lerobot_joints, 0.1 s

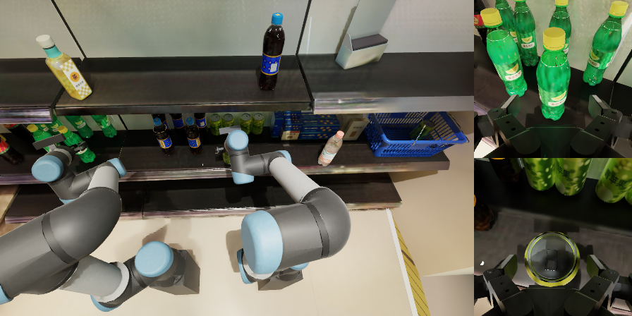R joints -170 -93 129 -157 -89 -1, 475 -26 99, 50 10 -86, 20 -98 0, 85. L joints -149 -88 126 -183 -94 3, 435 650 191, 74 36 -57, 44 -90 1, 85. Camera -168 -19 960, 57 -4 -82, -5 -100 2
{"right_j1.pos": -169.8, "right_j2.pos": -92.8, "right_j3.pos": 129.0, "right_j4.pos": -156.8, "right_j5.pos": -89.3, "right_j6.pos": -1.3, "right_grip.pos": 100, "left_j1.pos": -148.7, "left_j2.pos": -88.3, "left_j3.pos": 126.4, "left_j4.pos": -183.1, "left_j5.pos": -94.2, "left_j6.pos": 2.7, "left_grip.pos": 100}

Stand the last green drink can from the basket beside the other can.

{"right_j1.pos": -170.1, "right_j2.pos": -100.4, "right_j3.pos": 135.3, "right_j4.pos": -162.1, "right_j5.pos": -88.8, "right_j6.pos": -1.4, "right_grip.pos": 99, "left_j1.pos": -148.7, "left_j2.pos": -88.3, "left_j3.pos": 126.4, "left_j4.pos": -183.1, "left_j5.pos": -94.2, "left_j6.pos": 2.7, "left_grip.pos": 100}
